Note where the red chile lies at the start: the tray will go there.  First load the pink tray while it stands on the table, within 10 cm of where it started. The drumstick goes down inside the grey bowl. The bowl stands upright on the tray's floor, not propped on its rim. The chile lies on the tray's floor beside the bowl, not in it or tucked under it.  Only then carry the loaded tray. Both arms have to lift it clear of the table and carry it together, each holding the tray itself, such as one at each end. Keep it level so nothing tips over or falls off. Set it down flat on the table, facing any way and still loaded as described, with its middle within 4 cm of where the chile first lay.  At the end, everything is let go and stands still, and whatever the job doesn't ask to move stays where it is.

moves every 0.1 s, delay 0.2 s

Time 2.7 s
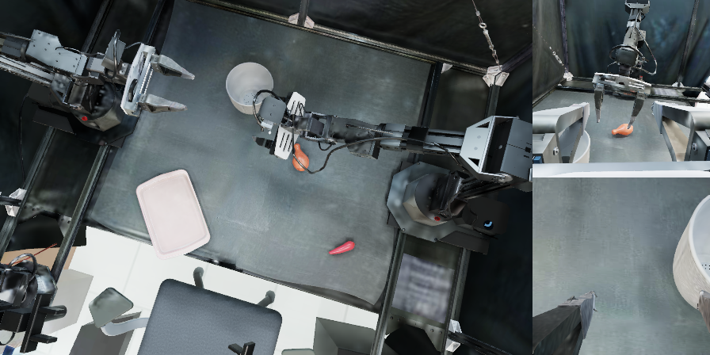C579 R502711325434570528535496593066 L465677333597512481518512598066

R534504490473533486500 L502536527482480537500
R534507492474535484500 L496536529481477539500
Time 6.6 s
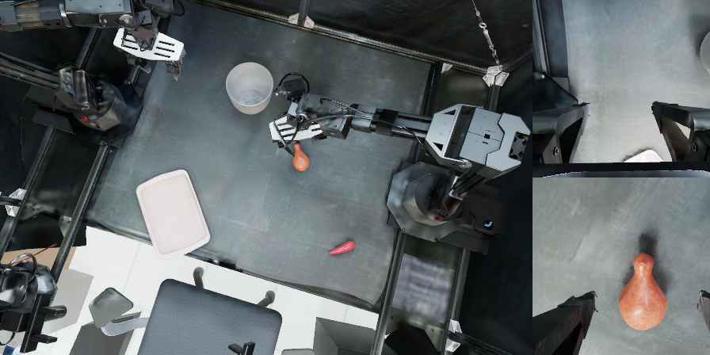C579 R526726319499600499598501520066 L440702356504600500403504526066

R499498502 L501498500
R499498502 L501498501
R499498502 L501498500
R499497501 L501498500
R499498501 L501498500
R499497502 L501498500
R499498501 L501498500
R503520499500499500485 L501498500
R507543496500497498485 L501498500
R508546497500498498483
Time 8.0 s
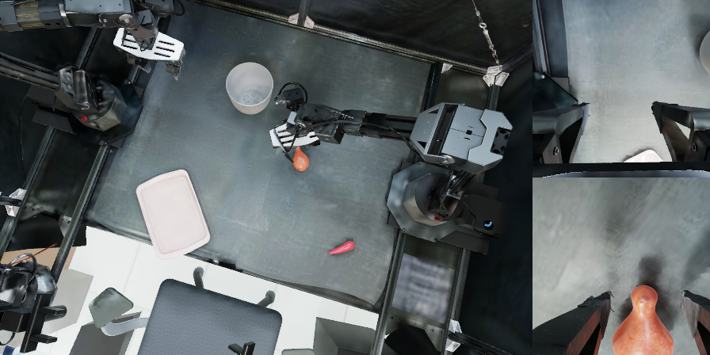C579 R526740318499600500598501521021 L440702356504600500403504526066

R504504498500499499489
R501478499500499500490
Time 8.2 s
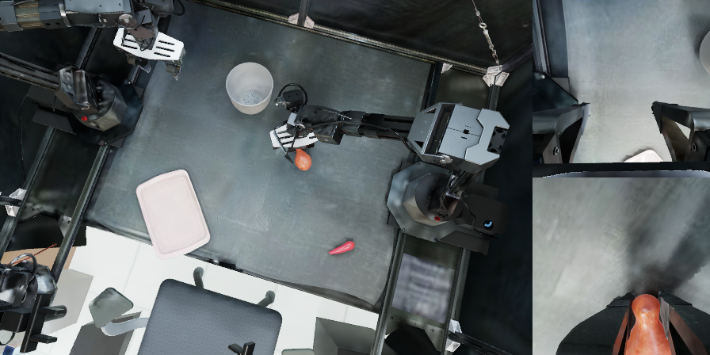C579 R526740318499600500598501521011 L440701356504600500403504526066

R498453500501499501491
R486432512502499503491
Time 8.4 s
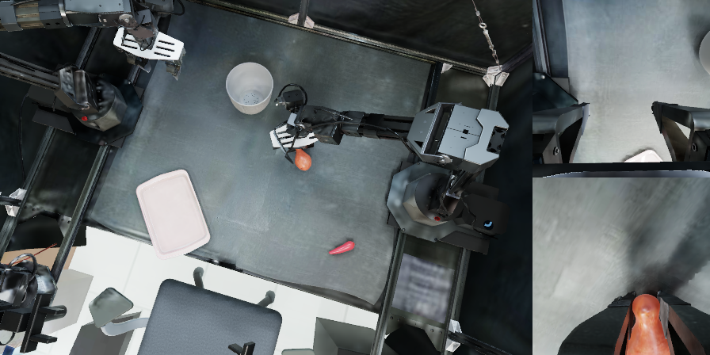C579 R527740318500600499598500521011 L440701356504600500404504526066

R477424523503498504491
R467436539509494506491
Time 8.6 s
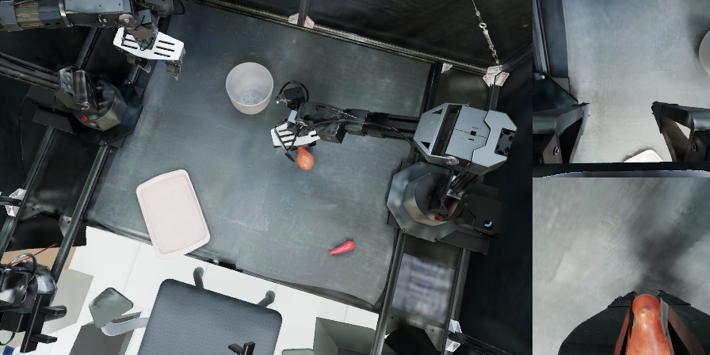C579 R526730319500600500598500522011 L440701356504600500404504526066

R460447551515491510491
R454457557518489510491
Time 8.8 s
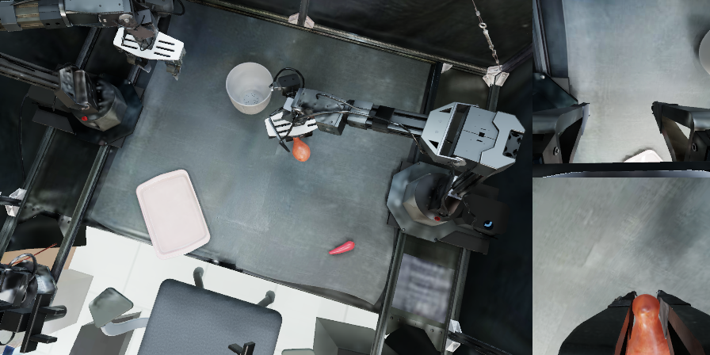C579 R521718325497600503597502525010 L440701356505600500404504526066

R451463560519489509491
R450465562520490509491
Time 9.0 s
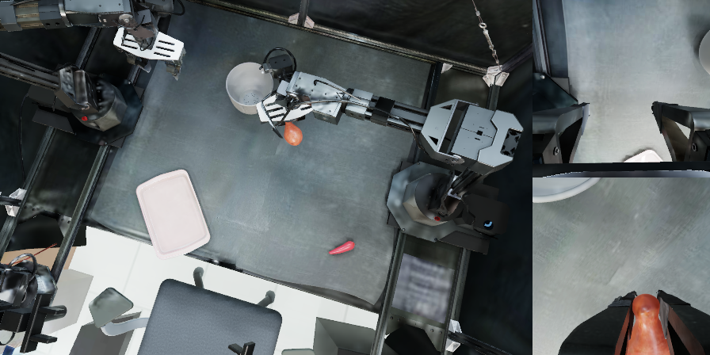C579 R513711334490599513595505532010 L440701356505600500404504526066

R449466563521490508491
R454476557519491506491
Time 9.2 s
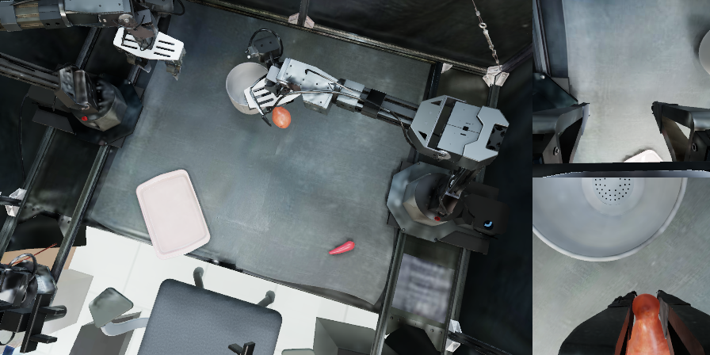C579 R504706344485596523592506538010 L440701356505600500404504526066

R459487550516492503491
R475493531510495501491
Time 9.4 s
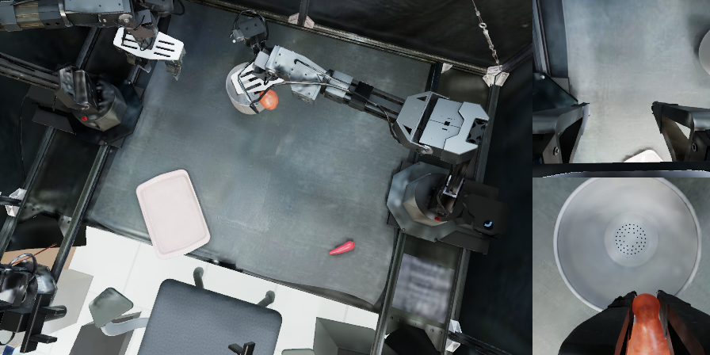C579 R494702357479592534589503545010 L440701356505600500404504526066

R489493515506498501491
R496491505503499502491
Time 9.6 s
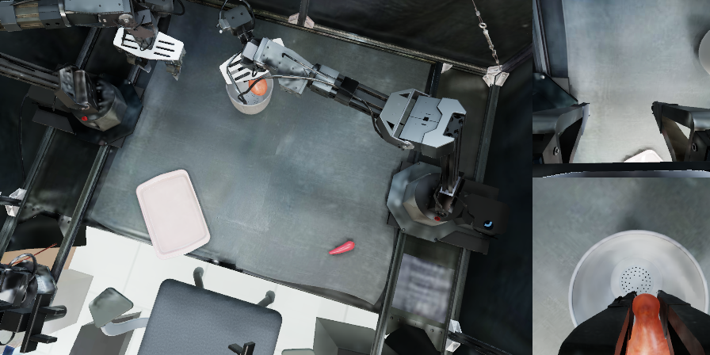C579 R491702361478590537588501548010 L440701356505600500404504526066

R497491502
R498490501
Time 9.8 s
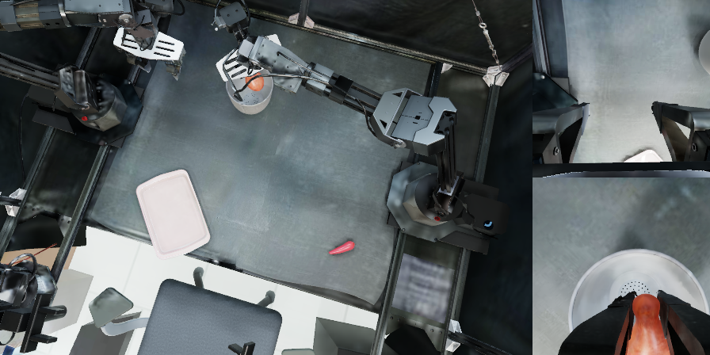C579 R490702362478590539588501548010 L440701356505600500404504526066

R498491502
R499491502
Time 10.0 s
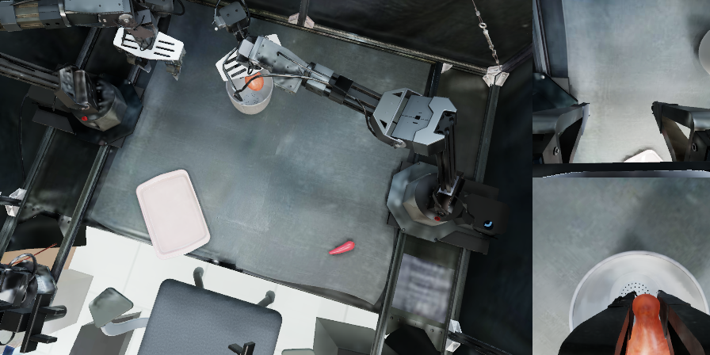C579 R490703362478589539588501548010 L440701356505600500404505526066

R498492501
R499491502
R498491502
R498491502
R498491501
R499492502
R499515498
R499538495502499501491
R500553495
R499556495
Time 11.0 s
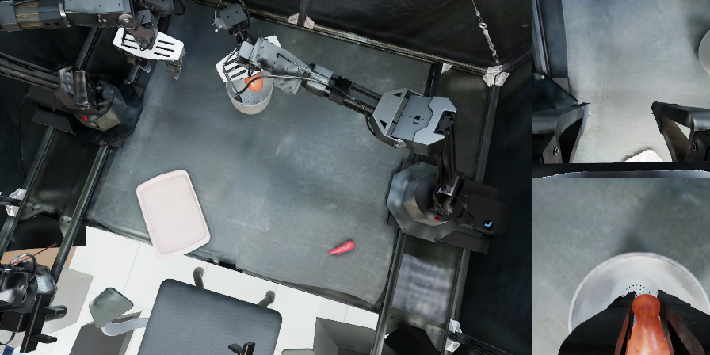C579 R490708362477589539588501548010 L440701356505600500404505526066

R498548495
R498537496
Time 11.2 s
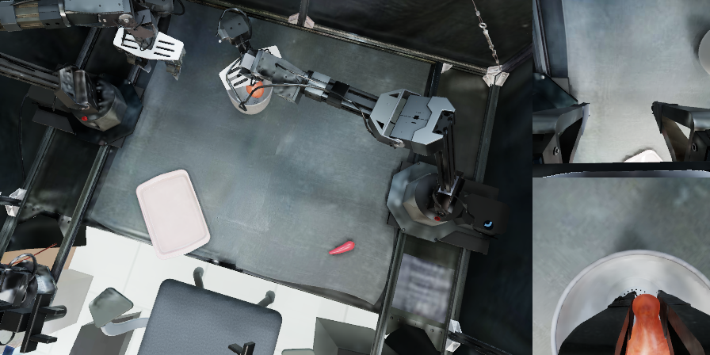C579 R490718362478589540588501547010 L440701356505600500404505526066

R498520495501498500515
R497508495501498500515
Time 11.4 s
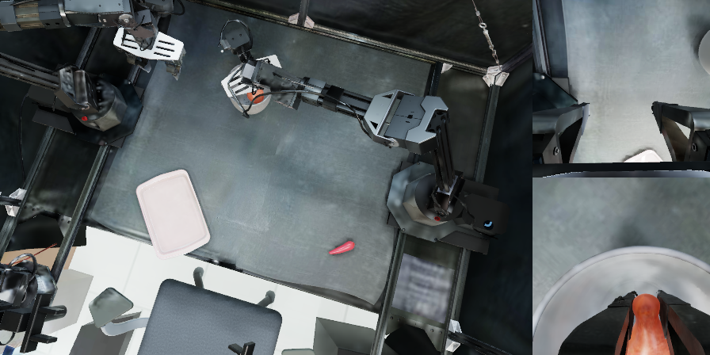C579 R490726362478589540588501547010 L440701356505600500404505526066

R497500495501498500512
R498497496
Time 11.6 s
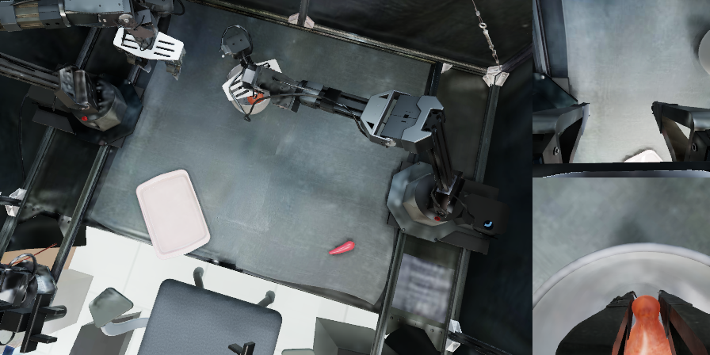C579 R490729362478589540588501548023 L440701356505600500404505526066

R496468497501499502500
R494440497502499503500
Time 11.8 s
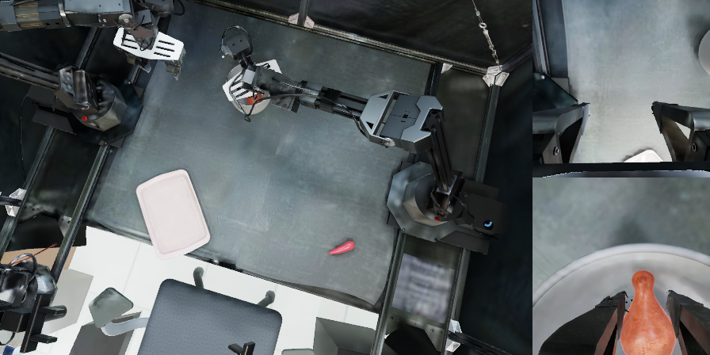C579 R490729362478589540588500548024 L440701356505600500404505526066

R505430480502499503500
R516430462502498503500
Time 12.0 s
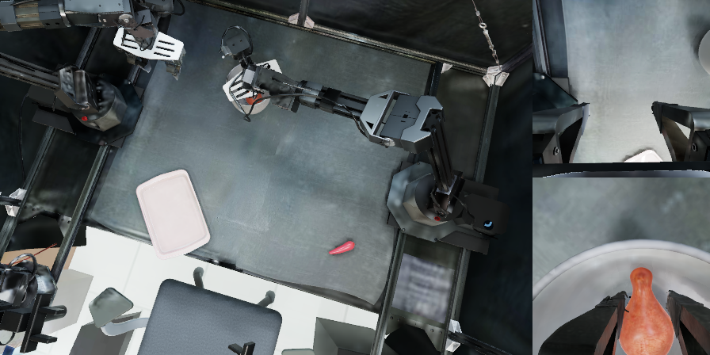C579 R491726362480590539588499548024 L440701356505600500404505526066

R527453442500493501505 L518501499499497500500
R535473431499488499505 L536502499499494500500
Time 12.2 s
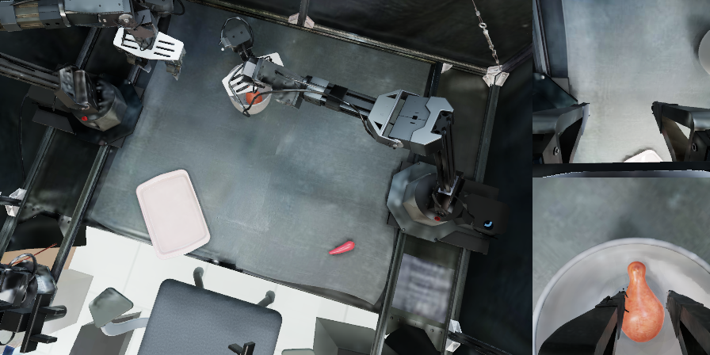C579 R493714358478589540588500548024 L440701356505600500404505526066

R541487428498484497507 L554502498499492500500
R544494429497481496505 L563501498500490500500
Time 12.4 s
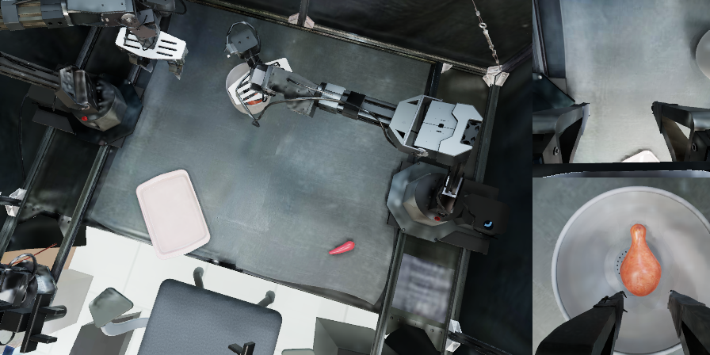C579 R499710346477590537585499553028 L445702356505600500403505522066

R545499429497479495507 L567503498500489499495
R545502429497478496505 L567505498500489499495
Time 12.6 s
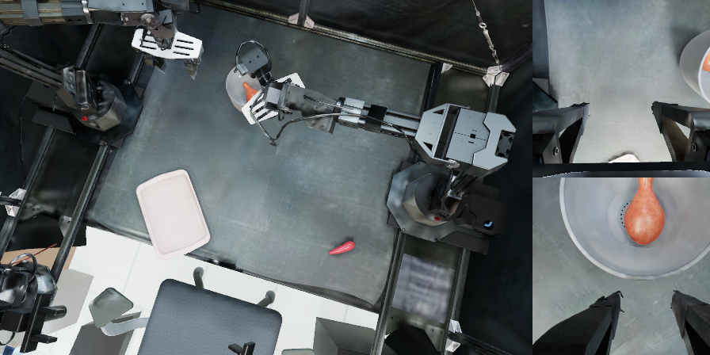C579 R507709334476591533579498562033 L455702356504600499401504516066

R545504429498477497507 L558512499500490499500
R544506429498476498505 L550518500500491499500
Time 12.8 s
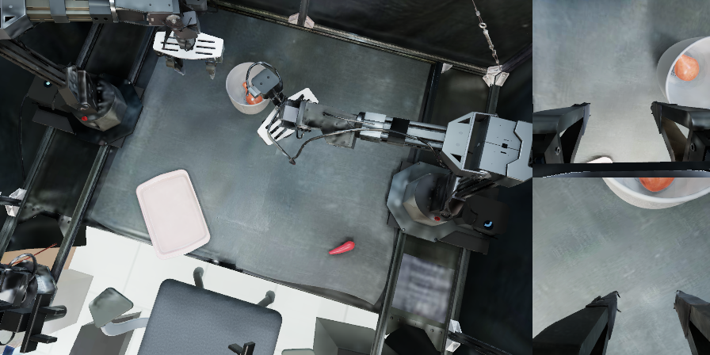C579 R514710322475593528570497571037 L467703356504600499400504509062

R544508429498474498507 L530513499500495499500
R545509429498472499505 L514505499
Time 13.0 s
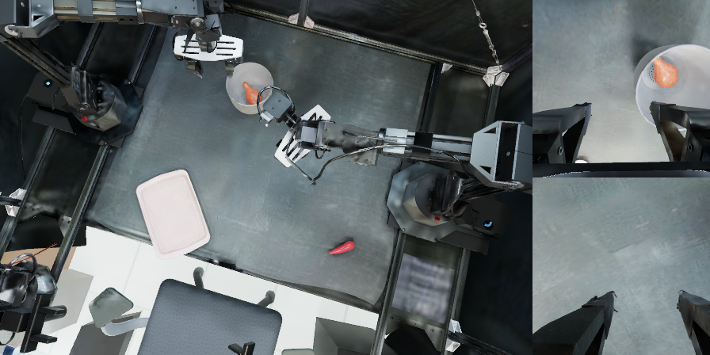C579 R522711310473593523559497580041 L476706356504600499400504503062

R545510430498470500507 L504499499
R545511431498468500505 L502497499
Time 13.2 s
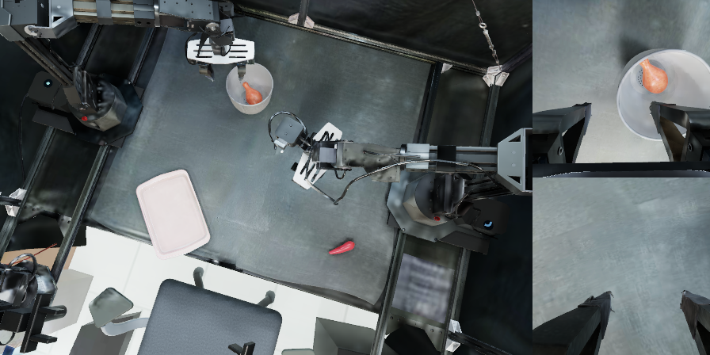C579 R529712298471594518545497589045 L479708356504600499400504501062

R545514431498466500509 L501497500
R545515431498464500507 L500497500
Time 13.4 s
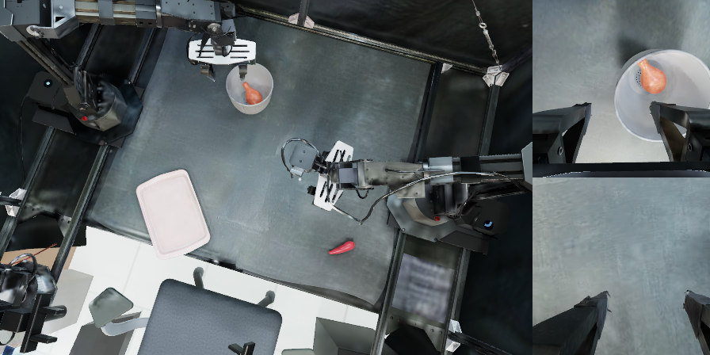C579 R537713286467594511528498596050 L479708356504600499400504501062

R545518431499461499506 L500497500
R546520432499460498500 L500497500
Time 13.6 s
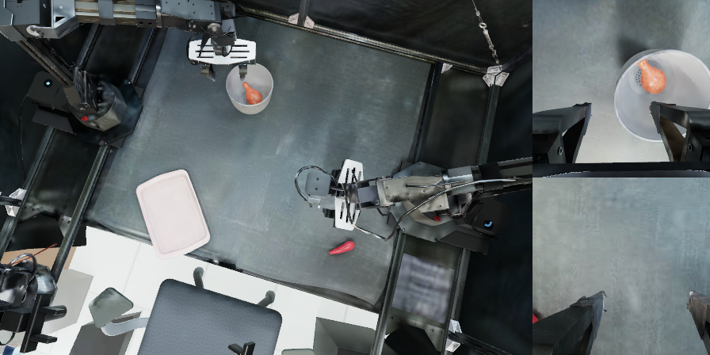C579 R544715274465594503507500600056 L479708356504600499400504501062

R539526442501464493500 L500497500
R533531451504469490500 L500497500
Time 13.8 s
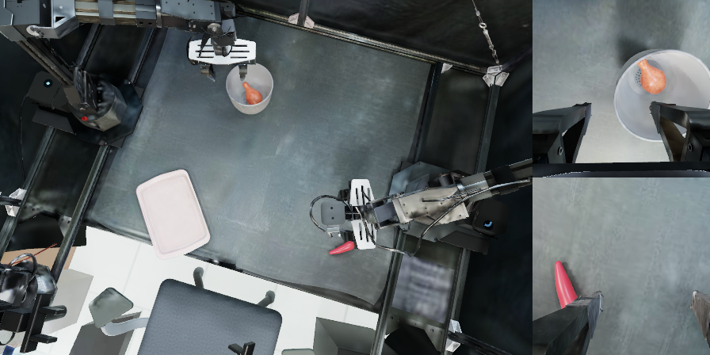C579 R551718262466594494482500598058 L479708356504600499400504501062

R521525473504482491500 L500497500
R512515488502492495500 L500497500
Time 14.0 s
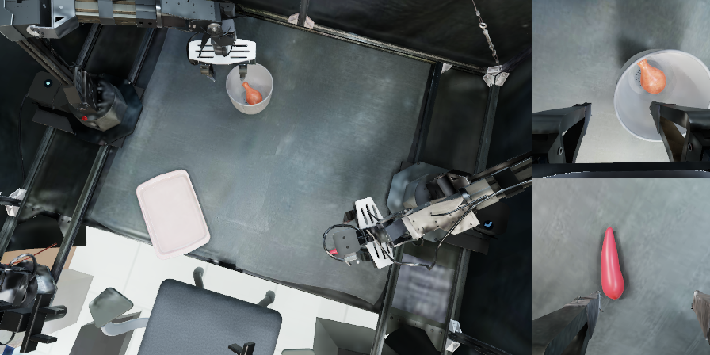C579 R558723251473596489461500592058 L479708356504600499400504501062

R505508499501498498500 L500497500
R504506501 L500497500
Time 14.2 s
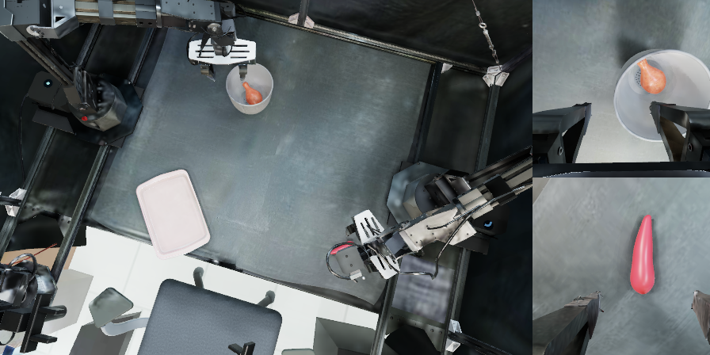C579 R559724249475596488457500590058 L479708356504600499400504501062

R504506502 L500497500
R504506502 L500497501
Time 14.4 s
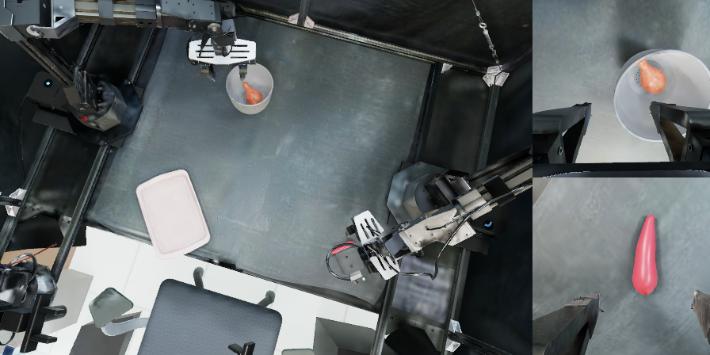C579 R559725249475596488457500590058 L479708356504600499400504501062

R503505501 L500497500
R504505501 L500498500
R504505501 L500497500
R503505501 L500497500
R503505501 L500497500
R504505501 L500497501
R503505501 L500497501
R500525503501501498492 L497517501500499501492
R497545504501503497492 L495536502501498502492
R497549504501502497489 L494543501500499503492
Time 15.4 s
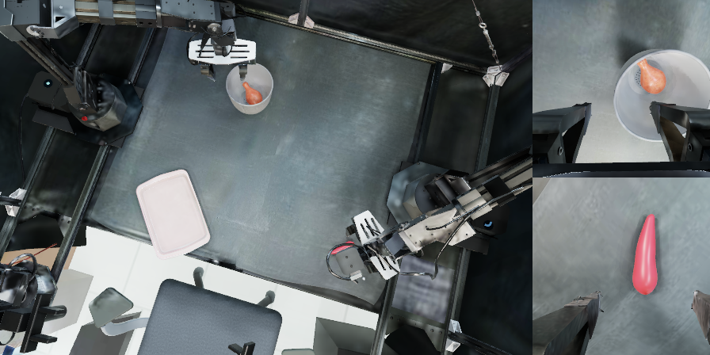C579 R559726249475596488457500590055 L480709356505600500400505501059

R499542503501502498493 L494538501500500502495
R502527503501501499460 L495523500500500501460
